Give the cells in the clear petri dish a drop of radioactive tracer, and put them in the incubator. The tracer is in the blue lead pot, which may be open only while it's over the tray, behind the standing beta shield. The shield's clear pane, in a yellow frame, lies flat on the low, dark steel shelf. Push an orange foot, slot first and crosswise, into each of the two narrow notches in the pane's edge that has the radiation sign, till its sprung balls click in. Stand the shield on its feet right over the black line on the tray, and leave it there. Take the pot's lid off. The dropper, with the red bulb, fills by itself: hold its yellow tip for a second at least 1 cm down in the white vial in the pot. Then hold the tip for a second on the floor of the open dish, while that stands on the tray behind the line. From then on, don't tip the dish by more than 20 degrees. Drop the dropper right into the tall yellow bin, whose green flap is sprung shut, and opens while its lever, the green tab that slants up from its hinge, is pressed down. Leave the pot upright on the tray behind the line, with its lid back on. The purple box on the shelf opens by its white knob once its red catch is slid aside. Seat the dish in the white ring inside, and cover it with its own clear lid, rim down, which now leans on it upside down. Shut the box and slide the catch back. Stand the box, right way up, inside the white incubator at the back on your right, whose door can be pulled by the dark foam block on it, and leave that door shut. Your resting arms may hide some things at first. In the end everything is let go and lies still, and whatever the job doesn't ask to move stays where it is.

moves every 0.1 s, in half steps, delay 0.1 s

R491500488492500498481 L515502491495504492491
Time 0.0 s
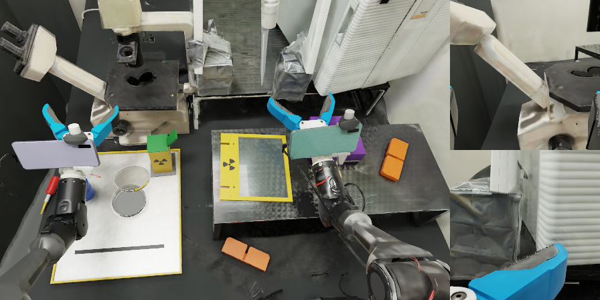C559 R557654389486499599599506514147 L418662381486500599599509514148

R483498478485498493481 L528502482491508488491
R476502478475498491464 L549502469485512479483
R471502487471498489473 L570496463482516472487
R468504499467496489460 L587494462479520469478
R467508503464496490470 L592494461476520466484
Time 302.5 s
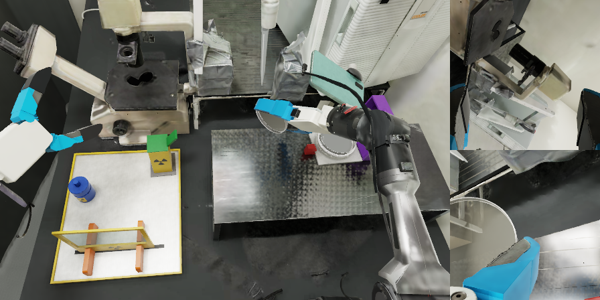C559 R538655370463569563583554489096 L431626357533521592449422536125

R602512487499512460500 L455454505511486509500
R596512486497512463500 L463458503512488507500
R601514485496514460500 L465460504510488506500
R606516481495514459500 L465462504510490506500
R600516479495512462500 L467462503510490506500
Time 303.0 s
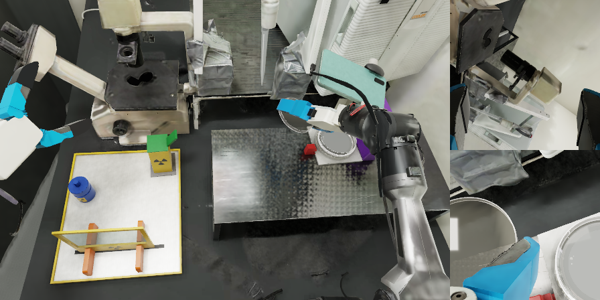C559 R555654370485573566591536481096 L425623357527520594451419531125

R606516476494514461500 L472464504509492505500
R610518474495514459500 L476466504510492504500
R607520474494514461500 L479468504510492504500
R598526474491512464500 L479472504508492502500
R588534475489510468500 L479472504508494502500
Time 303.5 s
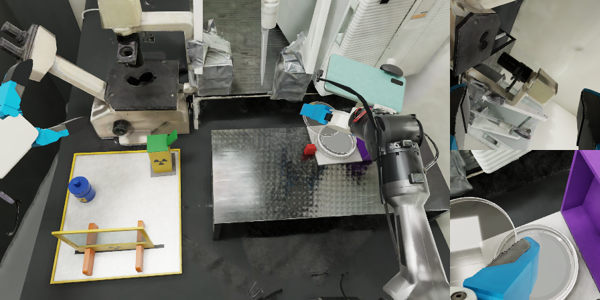C559 R571654368506574567594518472096 L424622357525519595451418529125

R577538474487508471500 L482472503508494502500
R569534476488506474500 L483472501508494502500
R558528479490506478500 L483472501508494502500
R545534483486502484500 L482472503508494502500
R536536487483502490500 L482472503508494502500
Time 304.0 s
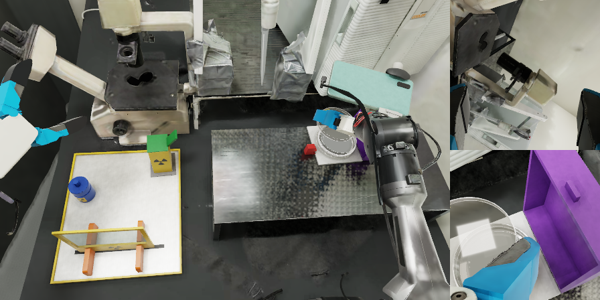C559 R580656366516575564594508467096 L423622357525519595451418529125

R531538488480500490500 L482472503508494502500
R531540491479500492500 L482472503508494502500
R531532491482498491500 L482472503508494502500
R531532491482498491500 L485474502508494502500
R531532491482498491500 L488478500506496501500
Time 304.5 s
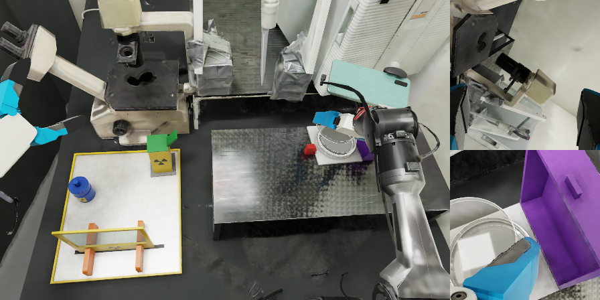C559 R581660366515579559594507466096 L423621358524519595451417529125

R530530490485500491500 L494486499
R529526487487500490500 L497490498
R529522487490500489500 L500490500
R529518487492500490500 L501490498
R528518489492500490500 L501490498
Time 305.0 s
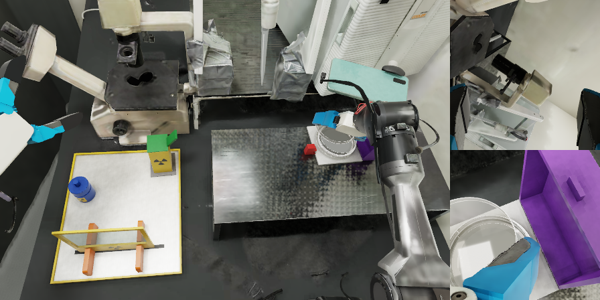C559 R581661366514582556594507466096 L421620358523517596451417526125

R528518489492500490500 L498490499
R529518487492500490500 L498490499
R529520487492500490500 L498490499
R531520488493500489500 L498492499
R531520488491498488500 L498492499
R529520487491498488500 L498492499
R531520488493500489500 L498492499
R531520488492500490500 L498492499
R529520487492500490500 L498494499
R529520487493500489500 L498494499
R529520487491500488500 L499494497
R529520487491500488500 L501494498
R529520487491498488500 L501494498
R531520488491498488500 L501494498
R529520487491498488500 L501494498
R534520486490498487500 L501494498
R539522482489498484500 L498494499
R545522481487500483500 L498494499
R549522478487500483500 L501494498
R551522478485500482500 L501494498
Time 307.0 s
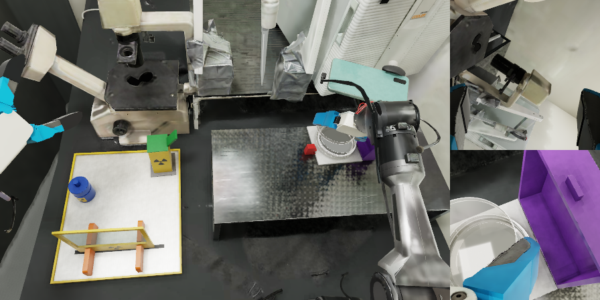C559 R581661366515582555594506466096 L421619358523517596451417526125

R551522478486500480500 L501496498
R547520482487500483500 L500496500
R543518484489500484500 L501494498
R537518485490498487500 L499494497
R537518485492498486500 L498496499
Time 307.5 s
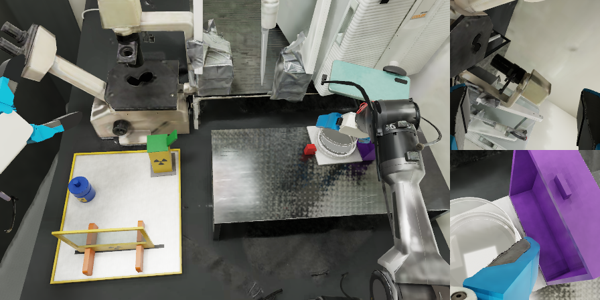C559 R583662365517583553594502466096 L421619358523517596451417526125

R537518485492498486500 L501494498
R534518486491500488500 L501494498
R534518486491500488500 L500496500
R534518486491500488500 L498496499
R534518486491500488500 L498494499
R534518486491500488500 L498494499
R529518487492500490500 L501496498
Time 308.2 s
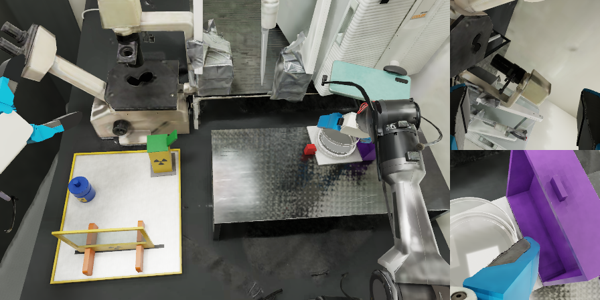C559 R585662365518583552594500467096 L421619358523517596451417526125

R521516489493500493500 L501496498
R510514492495500497500 L500496500
R506510494 L498496499
R506508494 L498496499
R506508494 L498496499
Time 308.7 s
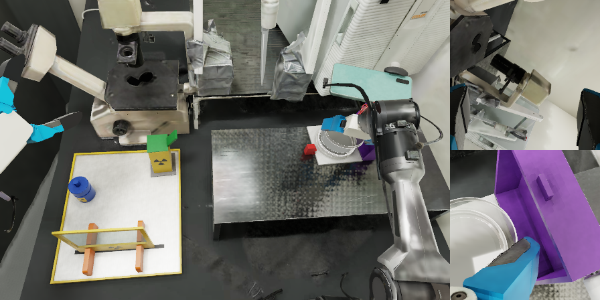C559 R587663364521584551594497467096 L421619358523517596451417526125

R505508496 L501496498
R503506495 L501496498
R502506497 L498496499
R502506497 L498496499
R502506497 L499496497
R502506497 L501496498
R502506497 L501496498
R502506497 L501496498
R502504497 L501496498
L501496498
R501504498 L501496498
L501496498
L501496498
L501496498
L498496499
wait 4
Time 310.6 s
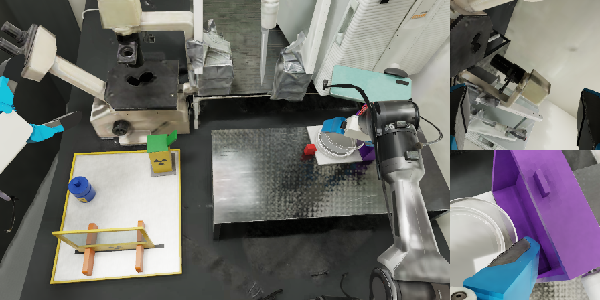C559 R588664363521584550594496467096 L421619358523516596451417526125

R493500503502500501500
R490498505503500502500
R486498508506500506500
R482496510507500507500
R477496511506500509500
R476494509506500509500
R478492505505500508500
R482492506506500506500
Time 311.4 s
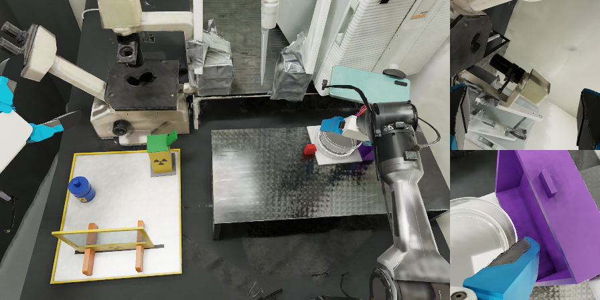C559 R587665364520584551594498467096 L421619358523516596451417526125

R485490505504500505500
R485492505504500505500
R485490505504500505500
R485490505504500505500
R485490505504500505500
R485490505504500505500
R485490505504500505500
R488490504
R493490503
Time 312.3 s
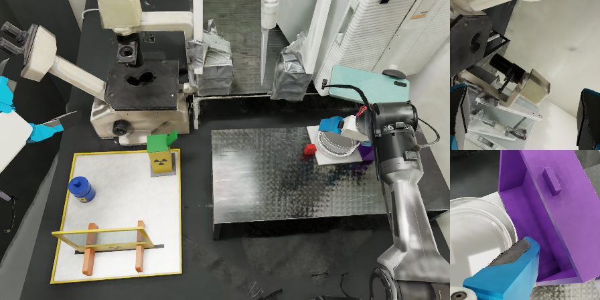C559 R586665364519584551594500466096 L421619358523516596451416525125

R496490502
R498490503
R499492502
R499492502
R499492502
R499492502
R499492502
R499494502
R499494502
R501494503
R501494503
R501496503
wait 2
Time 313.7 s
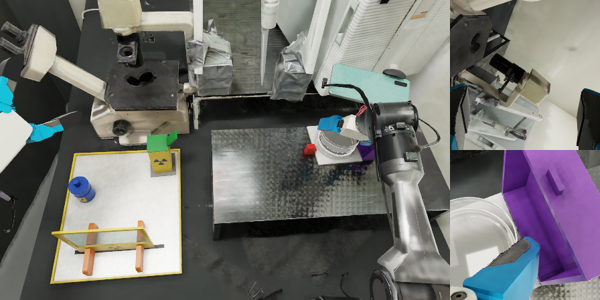C559 R585664364518584552594501466096 L421619358523516596451416525125

R499504502
R498512503497500501500
R497516501
R498520496
R496520491
R497518486
R496512483499500497500
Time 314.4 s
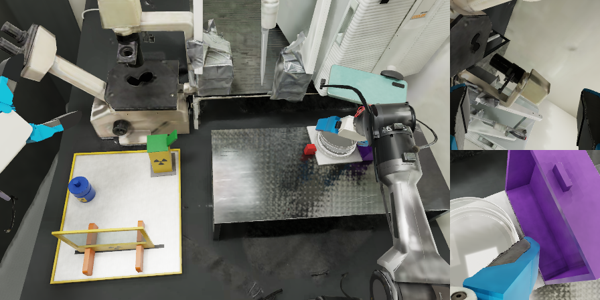C559 R584665364517584552594502466096 L421619358523516596451416525125

R499510483
R501512487503500495500
R502514492506500494500
R503516495509500494500
R504518498510500495500
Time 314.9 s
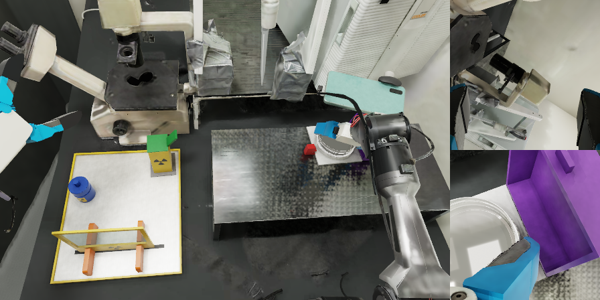C559 R583666362519582555594501466096 L421619358523516596451416525125

R503518499510500495500
R503518499510500495500
R506514506508500495500
R508512510
R507508507
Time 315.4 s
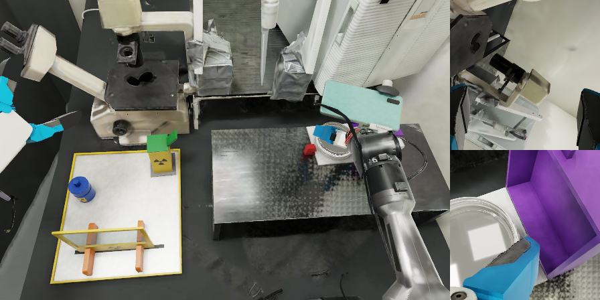C559 R583667363521576561594502466096 L421619358523516596451416525125

R507506504
R507506504
R504506505
R504506505
R504506505
R504506505
R504506505
R504506505
R505506503
R505506503
R504506505
R504506505
R504506505
R506506506
R504506505
R504506505
R507506504
R509506505
R510506506
R511508505
R510508504
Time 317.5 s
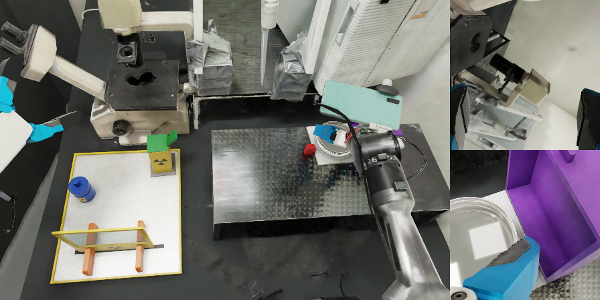C559 R584667363521576561594501466096 L421619358523516596451416525125

R508508502
R508508502
R508508502
R508508502
R508508502
R508508502
R505508503
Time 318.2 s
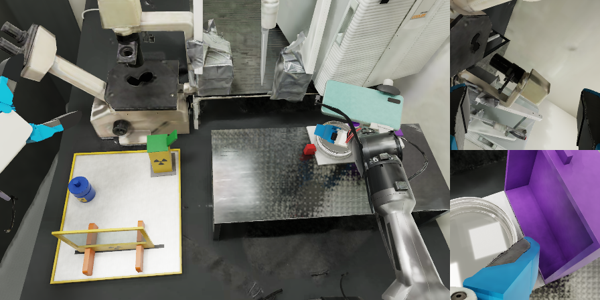C559 R584667364521576561594501466096 L421619358523516596451416525125

R506506501
R505506503
R505506503
R506508501
R506508501
R505506503
R506506501
R506506501498500499514
R506508501498500499514
R504506500498500499508
R503506499
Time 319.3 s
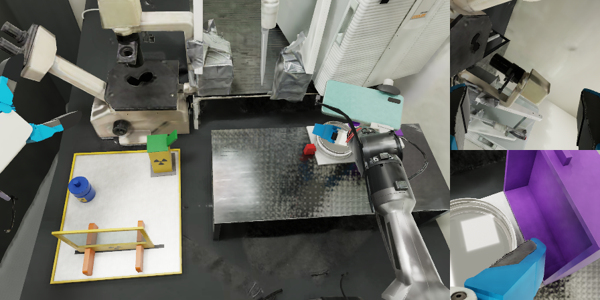C559 R584667364521576561594501467108 L421619358523516596451416525125

R503506499
R503506499
R503484499
R503462499
R484444483499492497495
R469438467500486496495
R476436429501478487494
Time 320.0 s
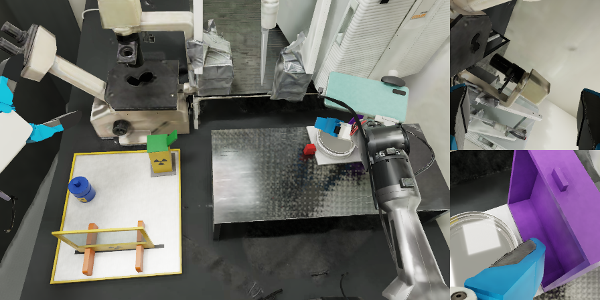C559 R583660364520575563595501468106 L421619358523516596451416525125

R488428401505472480494
R518438403505474473494
R537458413502480471494
R552474424499484471494
R563480447497484467494
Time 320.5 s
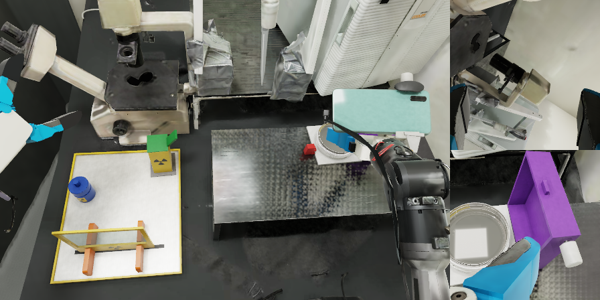C559 R584645349520568571598488484095 L421619358523516596451416525125

R565482467494480464494
R545494483494484471494
R539496494494484471494
R539496501496486472494
R543498503494486471494
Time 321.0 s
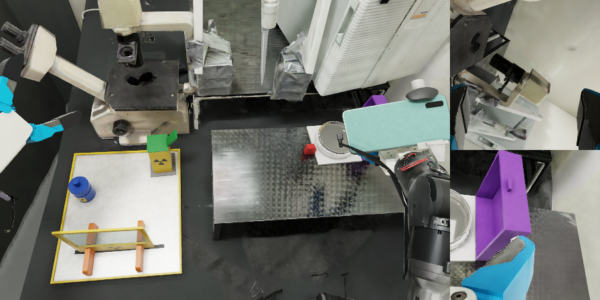C559 R595642344526565572594468495085 L421619358523516596451416525125

R528500501495490481494
R523506500495490485494
R522510499493492484494
R522512499492490483494
R519512500494492487494
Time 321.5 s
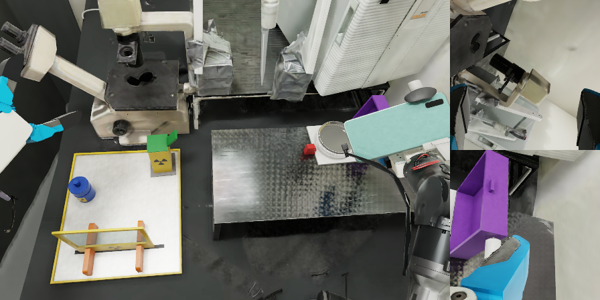C559 R601640344529562572589455503074 L421619358523516596451416525125

R522512499494494487494
R520512503495494490494
R515510502494496491494
R514510504495496492494
R514510504496496495494
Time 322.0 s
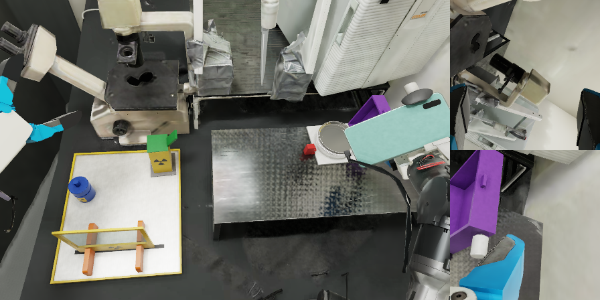C559 R604640344531562572585448508064 L421619358523516596451416525125

R512508503496498495494
R506510501497498498494
R503508502498500499494
R503506502498500499494
R503508502498500499494
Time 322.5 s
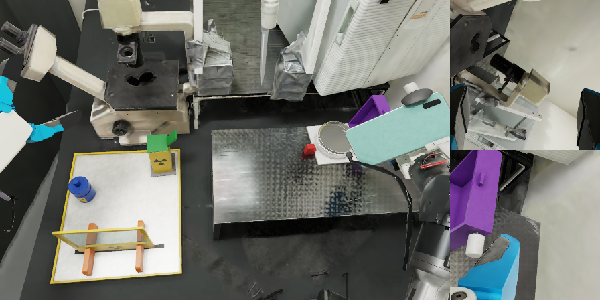C559 R605640344531562572584447509053 L421619358523516596451416525125

R503508502498500499494
R502508501498500499495
R503510499
R503510499
R504510500
